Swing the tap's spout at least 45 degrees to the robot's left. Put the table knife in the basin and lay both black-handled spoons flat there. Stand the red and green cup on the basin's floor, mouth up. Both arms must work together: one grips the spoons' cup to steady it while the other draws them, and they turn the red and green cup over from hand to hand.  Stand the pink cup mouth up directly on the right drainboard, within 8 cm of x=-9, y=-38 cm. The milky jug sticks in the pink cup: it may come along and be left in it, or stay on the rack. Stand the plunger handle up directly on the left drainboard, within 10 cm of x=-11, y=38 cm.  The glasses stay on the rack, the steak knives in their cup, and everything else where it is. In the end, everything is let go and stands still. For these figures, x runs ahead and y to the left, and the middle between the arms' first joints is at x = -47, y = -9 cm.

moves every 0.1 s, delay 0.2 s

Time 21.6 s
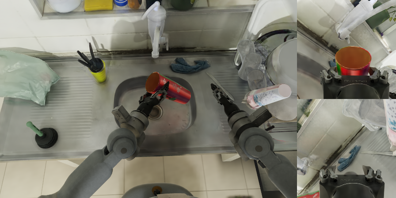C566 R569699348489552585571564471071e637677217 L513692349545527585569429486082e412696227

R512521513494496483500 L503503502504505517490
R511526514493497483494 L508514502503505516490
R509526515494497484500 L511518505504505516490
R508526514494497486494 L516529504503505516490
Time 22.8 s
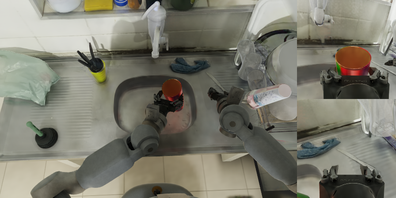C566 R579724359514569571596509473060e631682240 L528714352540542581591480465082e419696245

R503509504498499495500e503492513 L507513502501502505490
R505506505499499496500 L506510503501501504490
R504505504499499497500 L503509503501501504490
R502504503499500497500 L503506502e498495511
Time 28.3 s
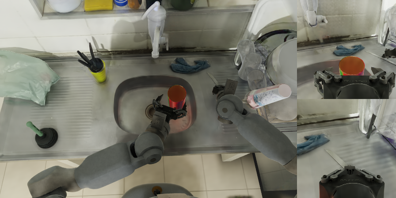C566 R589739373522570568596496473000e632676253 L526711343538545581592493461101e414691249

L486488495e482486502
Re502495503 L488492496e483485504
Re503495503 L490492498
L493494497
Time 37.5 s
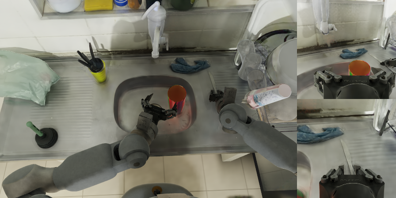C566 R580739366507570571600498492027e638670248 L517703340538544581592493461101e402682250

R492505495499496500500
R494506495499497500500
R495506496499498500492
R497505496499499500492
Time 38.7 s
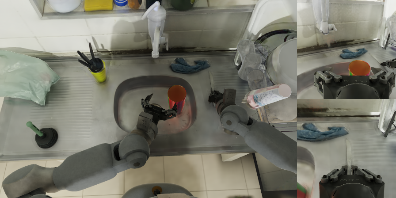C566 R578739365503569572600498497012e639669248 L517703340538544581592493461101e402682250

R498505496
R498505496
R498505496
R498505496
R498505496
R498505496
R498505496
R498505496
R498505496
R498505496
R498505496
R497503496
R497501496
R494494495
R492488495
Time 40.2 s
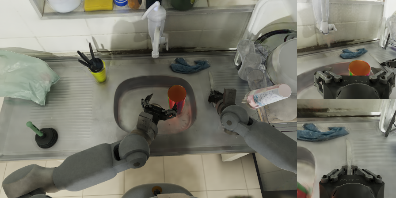C566 R578739365503569572600499498012e639669248 L517703340538544581592493461101e402682250

R488477497503500500490
R486466500506500500490
R482460499508500501490
R480459498508501501490
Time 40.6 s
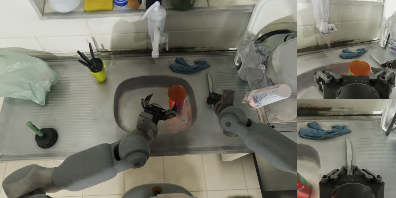C566 R574735361503570572600498498012e639669248 L517703340538544581592493461101e402682250

R481463498507500501490
R481466499507500501490
R489472502506500501490
R490478502504500501490
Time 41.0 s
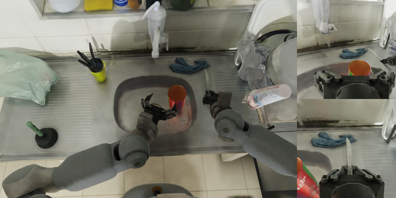C566 R567724359503564576600499497012e638670248 L517703340538544581592493461101e402682250

R497485504503501500490
R498488505503500501490
R500490506503500501490
R501490506
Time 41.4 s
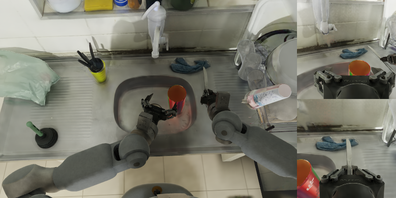C566 R564721358502563577600500497012e638670248 L517703340538544581592493461101e402682250

R501491505
R501491505
R500493504
R500495503
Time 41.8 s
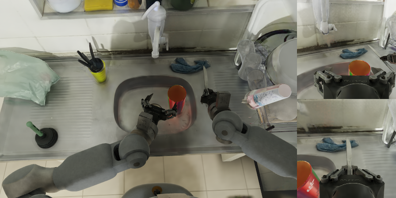C566 R565719359502562578600500497012e638670248 L517703340538544581592493461101e402682250

R500497502
R500498501
hold
hold
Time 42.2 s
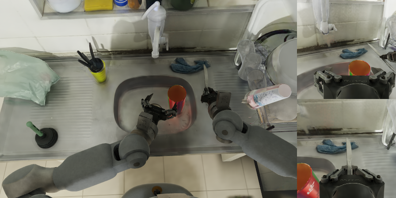C566 R565718359502561579600500497012e638670248 L517703340538544581592493461101e402681249

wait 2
R496496500 L493499501501499500492
R491491500499499500490 L487497502502498500492
R481485500497497500490 L475495503504496500484
R476481501497497500490 L468492504505495500487
R479483501 L474495502503496500491
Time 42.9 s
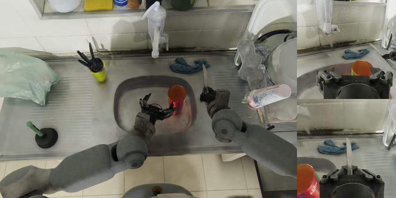C566 R562716359502563577600499498012e636671251 L511702341535542584593494464091e399679247

R477488499499497501490 L475493502504496500487
R473491496497497500490e490499521 L470492503505496500490
R468489496497496501490e488497526 L464493504505495500493
R477491498499497500490 L476494503504496500500
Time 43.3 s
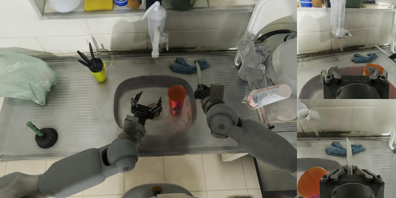C566 R553710359499566575600500501012e632673257 L499699342530537588595496469074e392674242

R478497496498498500490 L477495503504496500490
R471502492497497500490 L470493504505495500492
R465501492497497501490e483499524 L463493505505494500492
R476502494498498500490e492491521 L476495502503497500500e491490485
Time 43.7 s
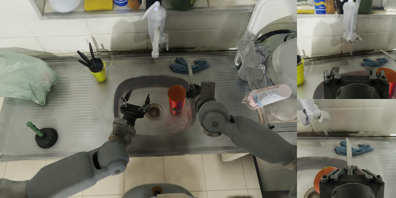C566 R542708357496568574600500505012e627673265 L487696344524530592597498476065e387668236

R476501496499498499490 L476495503503497500493e492490485
R470504493497497499490 L469494505504495499494
R463505490497496501490 L464494506505494499500
R466509492497497501490e480499521 L467497507504496498495
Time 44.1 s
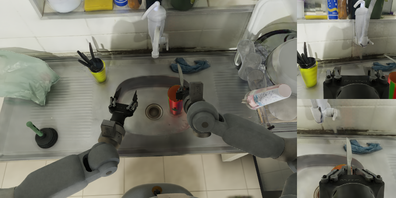C566 R531708354494570571600501508012e621673272 L476694346518525595598498482058e382662231

R467515492497498500490e480497521 L469499509503497497500
R472514496 L472499509503496498500
R474520495498498499490 L476501509502497497494
R476527496 L478503509501498495495
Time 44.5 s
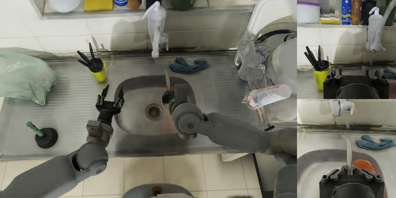C566 R517713352491572569599502511012e611675279 L463692349514519597599494487053e378654227

R477530495498498500490e484506505 L477503511501498495500
R480534494e487506503 L478503510501498495495
R485534498 L477503511502498495495
R486535497498499499490 L478503511501498495500
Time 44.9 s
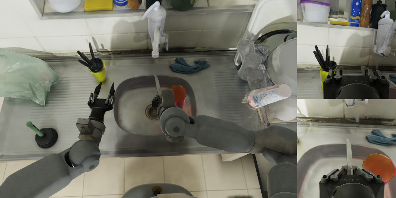C566 R509721351490573568599502513012e605678281 L456693352513517598599487489048e376650226

R490538497 L477504511501498495495
R494540499 L477502511502498495495
R497541498 L477504510501498496500
R499540498 L478503510501498495495
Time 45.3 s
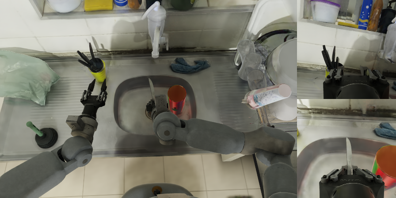C566 R504734351489573568599502514012e602681280 L448694356513513598597479490041e375647224

R500540499 L477502511501498494500e500501495
R502540498e494515486 L478503510501498495500e501503494
R502541498e493516485 L474503512502497494494
R501542498 L472504514502497493495
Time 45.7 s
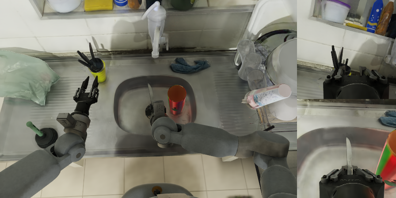C566 R504748351489573568599502514012e599684277 L439694360511511599596472492037e375646223

R502528499 L479503510501498496500
R502521497 L482502508501498496500
R500518499 L481502509501499494500
R500517497 L481503509501498496500
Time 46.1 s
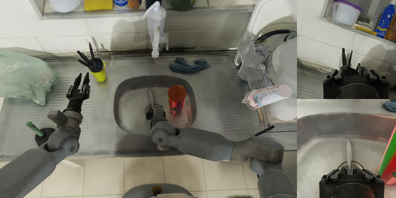C566 R504759352489573567599502513012e598688274 L431695364510508599593464494032e375647223

R501512497 L486502506501498498500e503509495
R500506498499500500518 L495502503e503509495
R500504498499500500518 L498502501
R500503498499500500515
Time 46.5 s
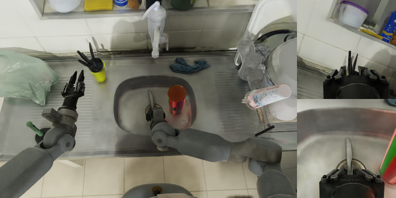C566 R504763351490574567599502513014e597689273 L426696367508507599592460495032e376648222

R500503498499500500505
R500503498
R499502498
hold
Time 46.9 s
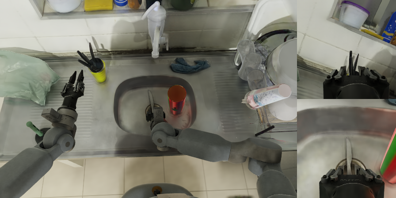C566 R504763351490574567599502513029e597689273 L426696367508507599592460495032e376649221

R500495498
R501489497
R501475495
R501465495
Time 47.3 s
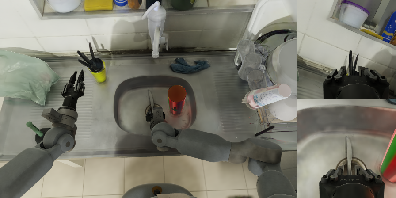C566 R504762350490575566599502513029e597689273 L426696367508507599592460495032e376649221

R499473498e505500496
R498473498502498501511e505501495 Le502505495
R499470494501498501511 Le502506494
R498468496502498501508
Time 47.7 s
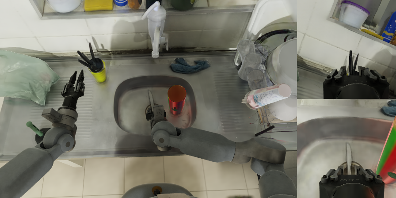C566 R504752348489574566599502514031e600688273 L426696367508507599592460495032e376650221

R492467502504495501516
R489467505506492501515
R484468511508489503524
R481473513509486503517e512489505
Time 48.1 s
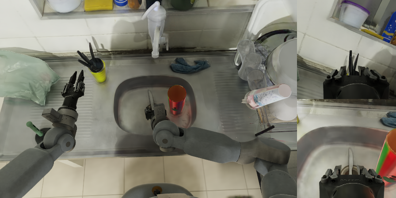C566 R501739348484571569598502521050e602686274 L426696367508507599592460495032e376651220

R482477515510485502524e512488506
R482477515510486502517 Le502506494
R480478517510486502517 Le503507494
R478480518509486503509
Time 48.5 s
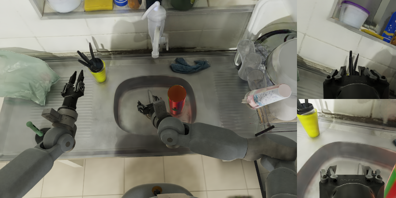C566 R493729353466560572591503541077e606681277 L426696367508507599592460495032e377651220

R476484519508487504510
R475486520508488504507
R482492515505492503505
R480493514504493504507
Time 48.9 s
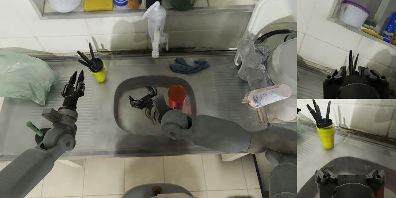C566 R482722360448549570581502559090e607676281 L426696367508507599592460495032e377653219

R473492516505490505506
R475493516505491504500 Le502506495
R476494518505492504507e485502506 Le502506494
R473494516505491505506e483504506
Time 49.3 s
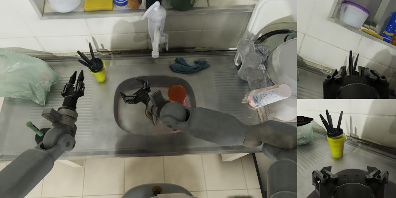C566 R472719365437541566573503569096e604674285 L426696367508507599592460495032e377653219

R477494517504493505500
R489498512503496502500
R490496510503497502500
R487497508502496502500
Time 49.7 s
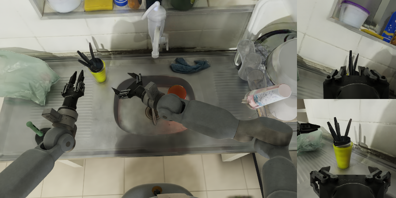C566 R463716370427533560565503576102e598675287 L426696367508507599592460495032e378654218

R487496508502496502500
R491496508502497502500
R493498506502497501500
R494499504 Le502505495
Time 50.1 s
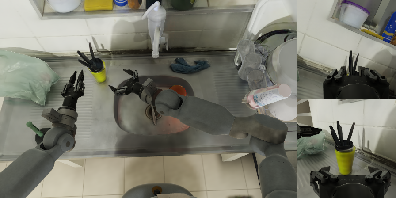C566 R458715372423529557560504580102e595674289 L426696367508507599592460495032e378655218

R494498504502498501500 Le502505495
R493497504502498502500
R495498505501498501500
R495498504
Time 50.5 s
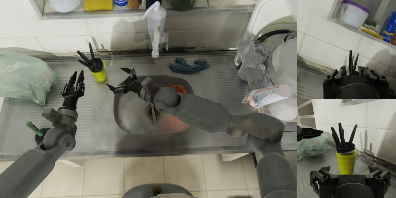C566 R455715374421527555558503582102e593674290 L426696367508507599592460495032e378655217

R497498503
R499498501
hold
hold
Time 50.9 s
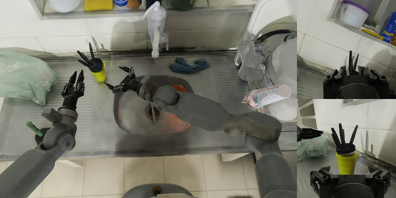C566 R454715374420526554557503582102e591674291 L426696367508507599592460495032e378656217

hold
R497500503 L500500503
R494502504 L500500505
R486507507501499500494 L500500512
R481509510501499500494 L501501516500500501500
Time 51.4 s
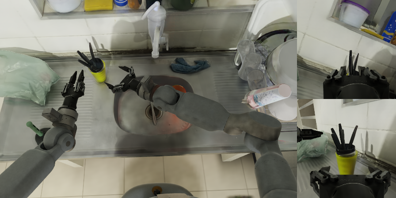C566 R453715375420526554557503582102e589674291 L426696368508507599592460495032e379657218

R477513514500500500492 L500502521
R475514517500501500495 L499502524500500501500
R476514516 L499502522
R479513514 L499502520500500502500
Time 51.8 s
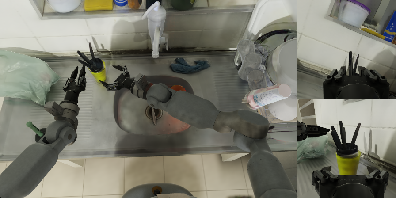C566 R444719380420525554556503583094e579675293 L427696375509507599592461495032e381663221

R486509511 L499503514
R491507508 L499502509
R497503505500500499492 L499501504500500500492
R499501502500500499492 L500500502500500500492
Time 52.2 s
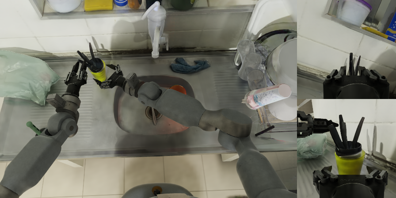C566 R438722384420525554557503582093e569675294 L427697381509507599593463495032e384667225

R500500501500500500484 L500501501500500500484
R500501500500500500484 L500501500500500500484
R500501500500500500484 L500501500500500500486
R500500499500500500484 L500500500500500500489
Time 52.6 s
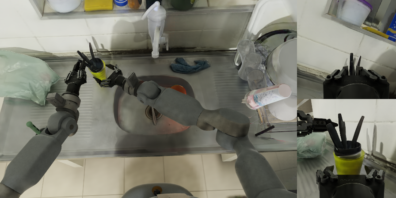C566 R438723384420526554556503582077e568674294 L427697382509507599593463494015e384667225

R500500499500500500484 L500500500500500500491
R500500499500500500484 L500500500500500500493
R500500500500500500492 L500500500500500500495
R500500500500500500492 L500500500500500500495
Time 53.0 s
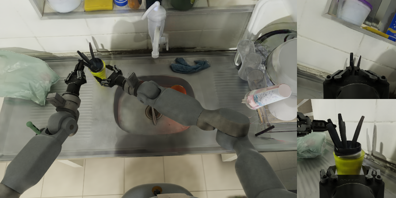C566 R437722384420526554557503582070e568674294 L427697382509507599593463494007e384667225

R500500500500500500492 L499497500
L498495499
L496488499
L493483498
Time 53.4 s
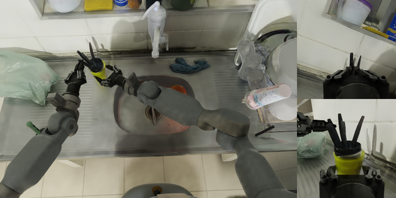C566 R437723384420526554557503582070e568674294 L427696382509507599593463494007e383666225

L491473498
L490468497e491484493
L491463497e491482492
L491463496
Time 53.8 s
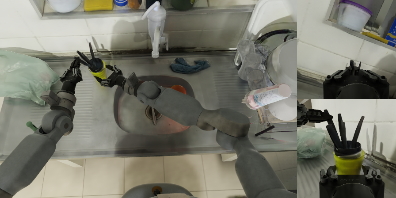C566 R437723384420526554557503582070e568674294 L423688381509507599593463494007e381660224

L494472497
L494472497
L494474496
L493470498
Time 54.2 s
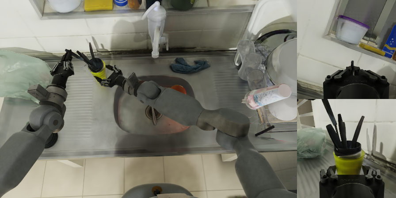C566 R437723384420526554557503582070e568674294 L419675379509507599592462495007e377652221

L497484498
L497488498
L497487498e498492497
L497484499e498492498
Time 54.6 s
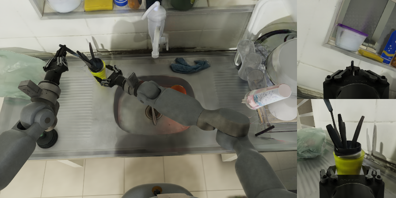C566 R437723384420526554557503582070e568674294 L417668379509507599592462494007e375645220

Re500495503 L498489499
Re500495503 L498490499
L498492499
L498493499
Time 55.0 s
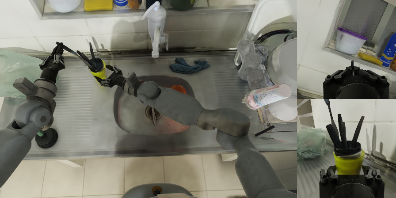C566 R437722384420526554556503582070e568674294 L416664378509507599592462494007e374642220

L499492499
L499490500
L499493500
L500497500
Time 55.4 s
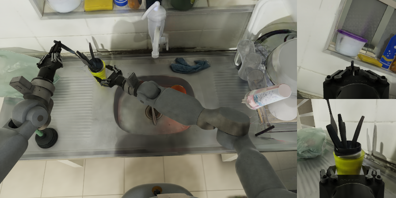C566 R437722384420526554556503583070e568674295 L416661378509507599593462495007e373639220

hold
hold
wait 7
R501500500500500500533 L500499498499499501493
R501500499500500500533 L500499496498499502493
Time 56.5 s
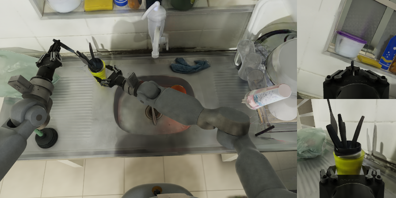C566 R437723384420526554556503583070e568673295 L416660378509507599593463494007e373637220

R501500499500500500526 L502499492497499504493
R500499498500500500509 L502500489496498505493
R506496495 L505500485495497507493
R510494492 L506500483494497508493
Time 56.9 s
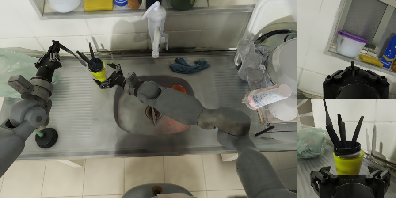C566 R438722384420526554557503582102e570673295 L415660375506511599594467498007e372627221

R519489487 L508501483493498508493
R523484482 L506503483494497507493
R519486485 L504501488496498505493
R519486484 L504502490496499504493
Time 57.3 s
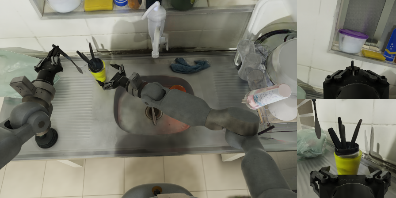C566 R445719380421526555557502582102e578673294 L416659369499519598597477506007e373606224

R523485482 L501500490496498504493
R530485482 L503500489496498505493
R519489487 L503501492497499503493
R519491487500501501500 L505503493497499503493
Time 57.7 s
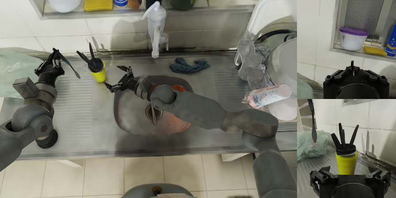C566 R455714374420526555557502582102e591672292 L417659365495524597598484510007e375599224

R526491485 L506505493496498504493
R533491483500501500500 L510505492495499504493
R522493489e522503486 L507503494496500502493
R520492488501501500500e521504484 L511508496496500501493
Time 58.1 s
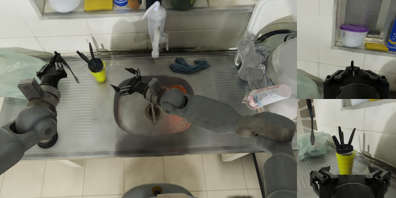C566 R465711369421526556558502581102e603671288 L419661362491529595599489512007e375597226

R526492486 L516513497494499502493
R534493486500502500500 L521517496493500501493
R523494490 L516510498496500501493
R522494488500501501500 L518514499495500501493
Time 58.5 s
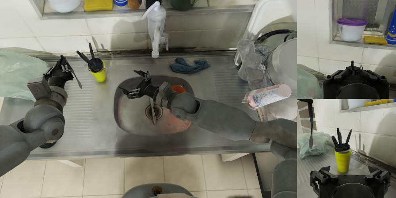C566 R476708365422526558560501580102e613670282 L425665361490536593599492514007e376596231

R528492487 L524520499493501500493e510489531
R535493487501502500500 L529523500492502500493e513488536
R523494490e519499482 L519516500495501500493
R521494488e518499480 L519515501495500500493
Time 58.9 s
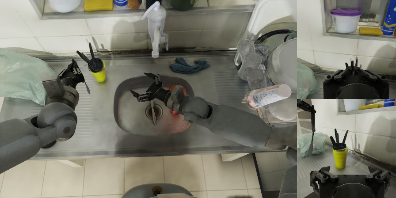C566 R487705361424525559561501579102e622667276 L434672360490544589599494514007e380592241

R527493486500501501500 L523520500493500500493
R535492486500503500500 L529522501493501500493
R523494489 L518515501495500500493
R521493490 L519516501494500500493
